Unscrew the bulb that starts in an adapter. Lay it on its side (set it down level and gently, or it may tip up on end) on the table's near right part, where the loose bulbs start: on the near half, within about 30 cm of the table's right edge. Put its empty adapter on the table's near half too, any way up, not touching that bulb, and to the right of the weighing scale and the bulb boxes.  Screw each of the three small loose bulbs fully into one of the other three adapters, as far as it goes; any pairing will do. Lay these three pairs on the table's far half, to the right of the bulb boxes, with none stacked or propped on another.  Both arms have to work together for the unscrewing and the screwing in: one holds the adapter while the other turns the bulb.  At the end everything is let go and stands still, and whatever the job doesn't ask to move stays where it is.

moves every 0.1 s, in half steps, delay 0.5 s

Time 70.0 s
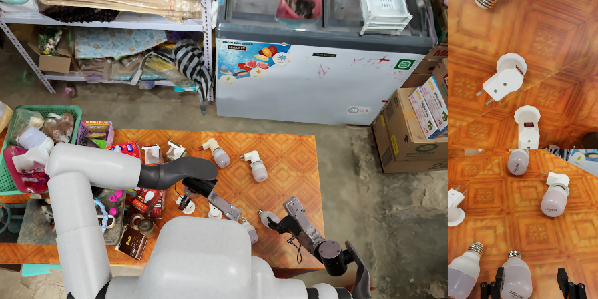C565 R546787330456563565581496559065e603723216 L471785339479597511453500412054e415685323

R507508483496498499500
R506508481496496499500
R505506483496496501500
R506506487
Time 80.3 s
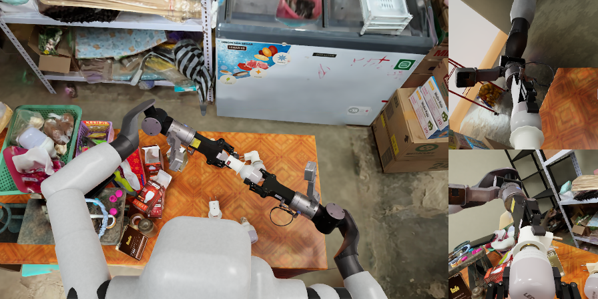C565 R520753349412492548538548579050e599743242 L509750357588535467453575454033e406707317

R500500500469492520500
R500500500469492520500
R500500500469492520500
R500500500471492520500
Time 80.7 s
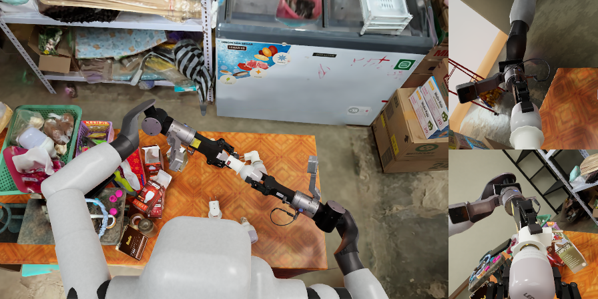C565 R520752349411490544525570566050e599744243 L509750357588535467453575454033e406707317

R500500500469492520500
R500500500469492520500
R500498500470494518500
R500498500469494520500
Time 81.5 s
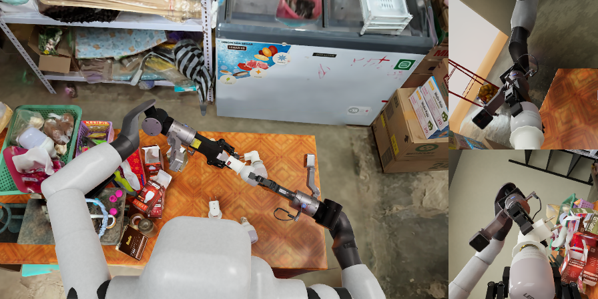C565 R520752348410482540493596526050e597746246 L509750357588535467452575454034e406707317

Re518486510
hold
hold
hold
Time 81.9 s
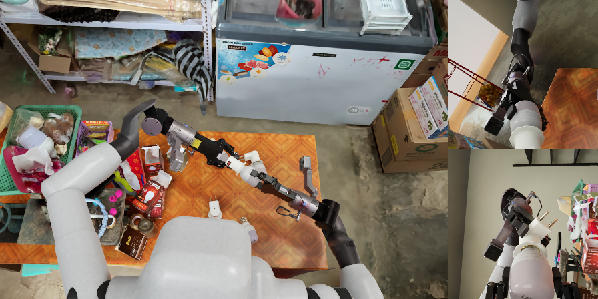C565 R521752348411478540477597502051e596747247 L509750357588535467453575454034e406707317

hold
R499500498500500500490 L500498500500500500522
L502498501500500500522
L502498501500500500518
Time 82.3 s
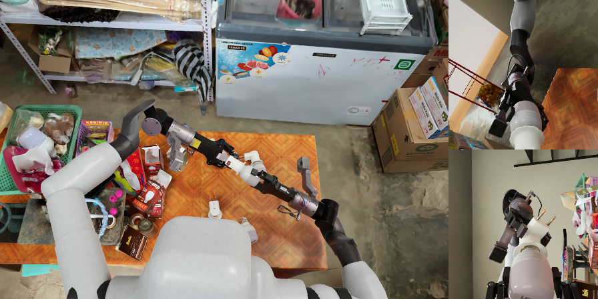C565 R521752348411478539475597497050e598746248 L509750357588535467452575454034e406707317

hold
hold
hold
hold
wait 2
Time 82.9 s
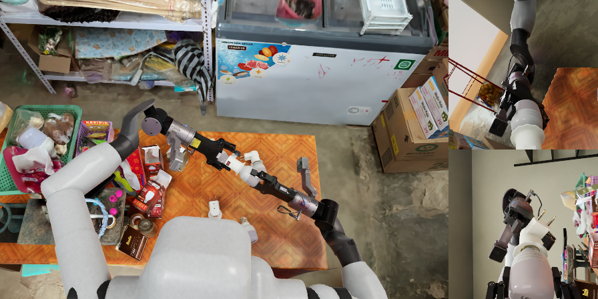C565 R520752348411478539475597497050e598745248 L509750357588535467452575454054e406707317

R515504492 L493498502
R530508482 L488496505
R535516488502504494490 L483494507
R537522496503506489490e533468495 L481496509
R534526510510510480490e535466502 L481496507e493512494
R528536519513512471490 L481498507e494514492
R527534523513514471490 L483494507
R529530523515514471490 L483494507
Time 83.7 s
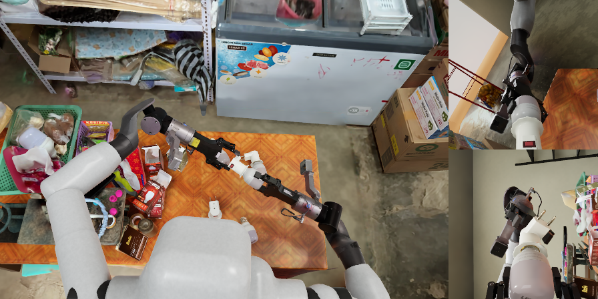C565 R524752346411478539475597498050e600744247 L508749357588535467452575454054e406707317

R530528524515514471490 L481494507
R530528524515514471490 L481492507
R529528523516514469490 L482490505
R528530525514516469490 L482488503501498502500
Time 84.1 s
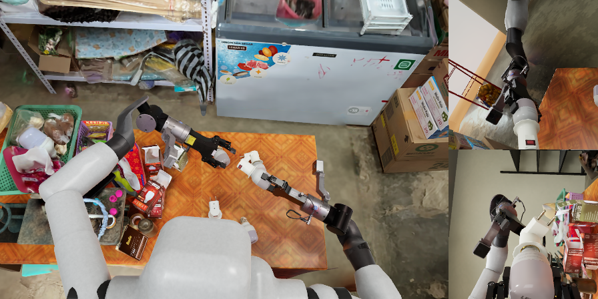C565 R530757348411487544489599506050e604739246 L505748358587536467452575454054e405708317

R528528525513516471490 L484488499501496502500
R529528523515514471490 L484486499e479500487
R529528523515514471490 L482486499502498501500
R529528523515514471490 L484486499
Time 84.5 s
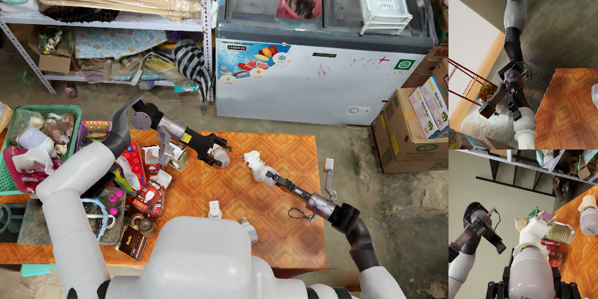C565 R537764354416502554515597519050e606737244 L502746360588535467452575454054e403707316

R527528523515514471490 L484486499502498501500
R526530525515514471490 L485484502502496501500
R527530523515514471490 L483484501502496501500
R527530523514514473490 L484486499501498502500
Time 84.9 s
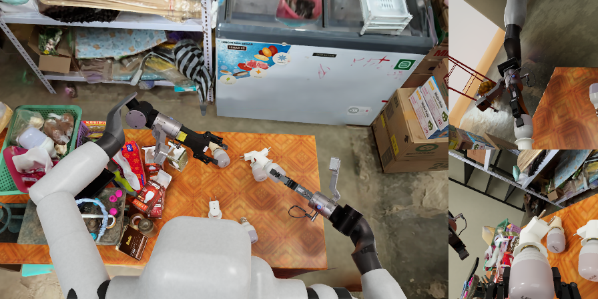C565 R543771359424514564539588527050e606736243 L499743360588537469452575454054e400706314

R527530523513514472490e483518495 L484486499501498502500
R528532525513516472490e480520496 L483486501
R529526528516516474490 L483486501502498501500
R528530525515514471490 L484484499504496501500
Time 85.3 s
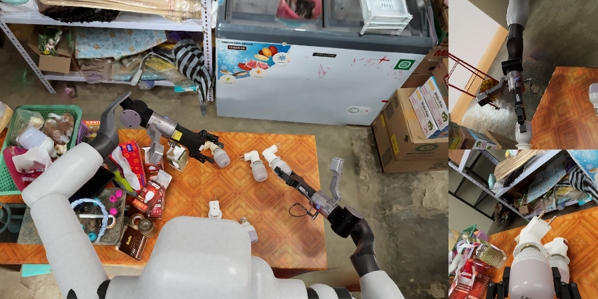C565 R549777365436522573561573531050e605737242 L496740359588537471453575453054e397705313

R525540522515516471490 L484484499
R519548520515516471490 L483484501
R507552511510512480490 L487488500501498502500
R503542505506508487490 L489490501
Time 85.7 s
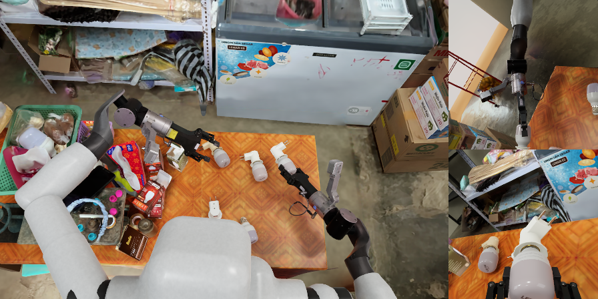C565 R555783369449526582578554531050e603740241 L493738359588539472452574453054e394703311

R501536502503506490490 L492492500
R501528502504504493490 L492496500
R501524502504504495490 L494496500
R501516502 L496496501
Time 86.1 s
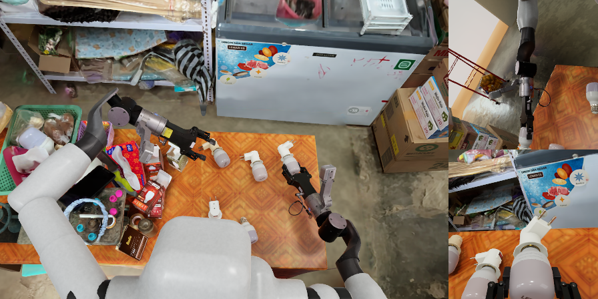C565 R560791373464525590591532527050e599744242 L490735359588540474452575454054e392701309

R499512502 L496496501e495486496
R501512502501502498490 L494496500502498501500e493484496
R499514502 L492498500
R499512502 L492496500
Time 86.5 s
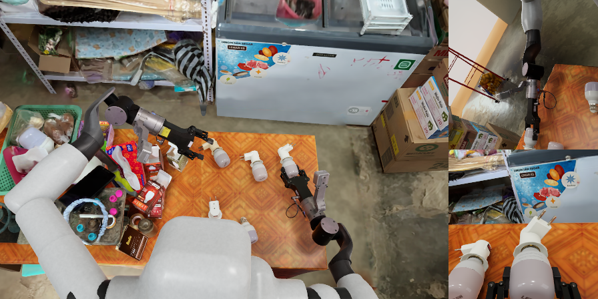C565 R560797374469525592593525525050e596747243 L489734359588541474452575454054e391701309

R499512502501500498490 L494498500
R499512502 L494498500
R499508502 L494500500
R499502502 L496502499
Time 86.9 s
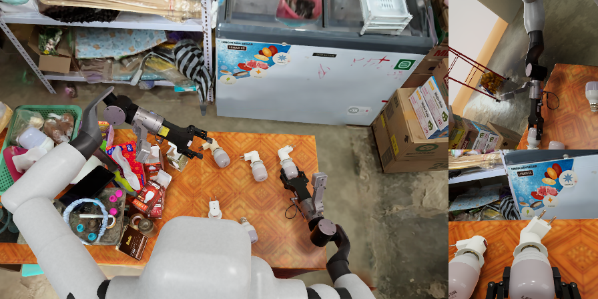C565 R560800374471524592594523524050e594748243 L488732359588541475452575454054e390699308

hold
hold
hold
hold
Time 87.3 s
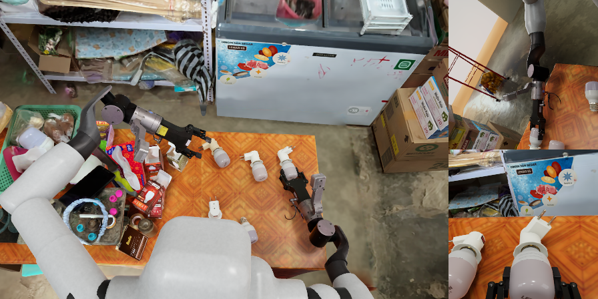C565 R560803374471525592594522524050e593749244 L487732359588541475452575454054e389698308

hold
hold
R499502502500502500517
R499502502500502500517
R500500500500500500512
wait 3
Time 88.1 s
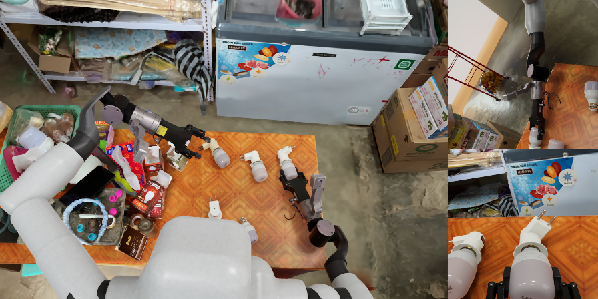C565 R560803374471524592594523524050e593749244 L487732359588541475452575454054e389698308

hold
hold
hold
hold
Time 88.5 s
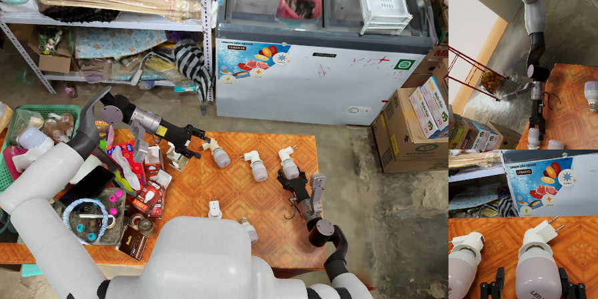C565 R560803374471524593595522524065e593749244 L487732359588541475452575454054e389698308

hold
R505464485
R509426471
R511412457
R511418449
R514426439
R513430435
R513432431e523428436
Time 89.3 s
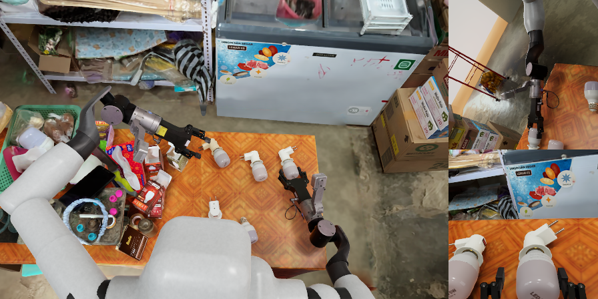C565 R561798372472525593595523523065e595746241 L487732359588541475452575454054e389698308

R513432429e514426433
R509464457
R501494484
hold
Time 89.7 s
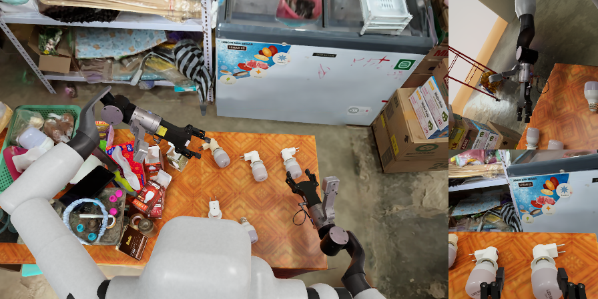C565 R564781362472524593595523523065e604734231 L487732359588541475452575454054e389698308

hold
hold
hold
hold
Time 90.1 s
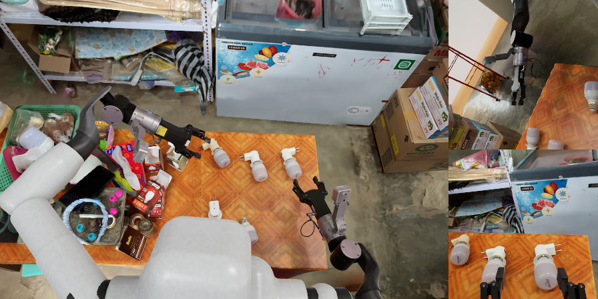C565 R567770352472524593595522523065e607723221 L487732359588541475452575454054e389698308

hold
hold
hold
hold
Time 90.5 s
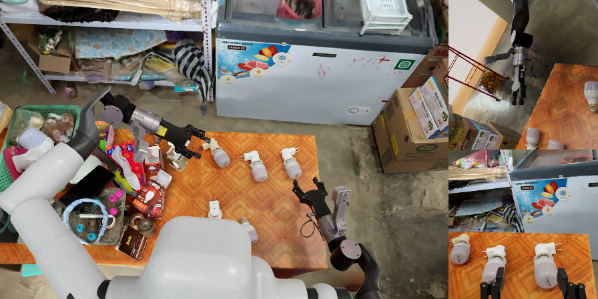C565 R566770352471525593595522523065e607722221 L487732359588541475452575454054e389698308

hold
hold
hold
hold
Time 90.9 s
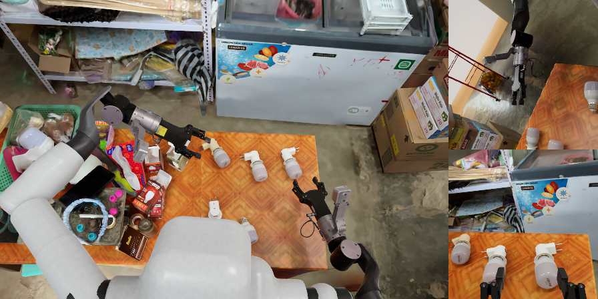C565 R566770352471524593595522523065e607722221 L487732359588541475452575454054e389698308

hold
hold
hold
hold
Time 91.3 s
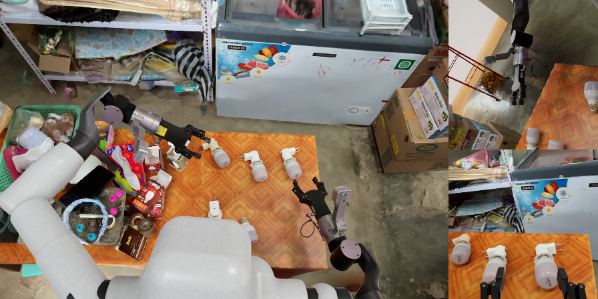C565 R566770352471524593595522523065e607722221 L487732359588541475452575454054e389698308

done
